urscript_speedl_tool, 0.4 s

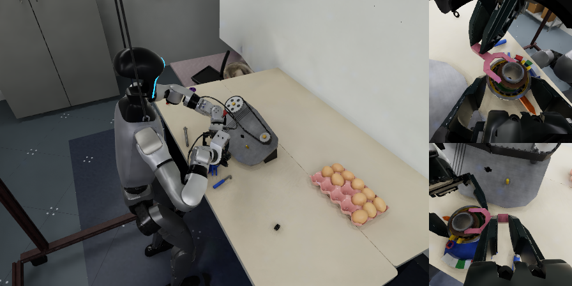R 46 789 794, 54 59 59, 77 -6 -64, 16. L 2 820 843, -5 56 -83, -100 -1 5, 72. Camera 863, 0 67 74, 100 0 0

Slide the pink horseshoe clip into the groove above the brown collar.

speedl(in_tool([0.000, -0.017, -0.001, -0.01, 0.01, 0.00]), a=5) # right
rq_move(255) # right
speedl(in_tool([0.000, 0.000, 0.000, 0.00, 0.00, 0.00]), a=5) # left
rq_move(156) # left
